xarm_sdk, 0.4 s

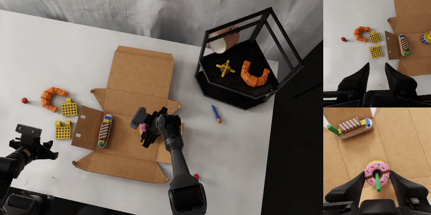R 369 -62 72, 6 34 -94, 97 -25 -3, 66. L 223 281 162, 50 -3 -86, -7 -100 0, 43. Camera 122 -165 1272, 27 6 -96, 21 -98 0
right.set_servo_cartesian([369.2, -62.2, 71.6, -178.2, -20.2, 75.0])
right.set_gripper_position(560)
left.set_servo_cartesian([222.8, 281.5, 162.0, 179.9, -30.3, -3.7])
left.set_gripper_position(369)

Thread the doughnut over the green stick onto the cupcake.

right.set_servo_cartesian([367.9, -61.5, 70.9, -177.9, -20.3, 75.1])
right.set_gripper_position(216)
left.set_servo_cartesian([223.0, 281.6, 161.9, 180.1, -30.3, -3.8])
left.set_gripper_position(364)
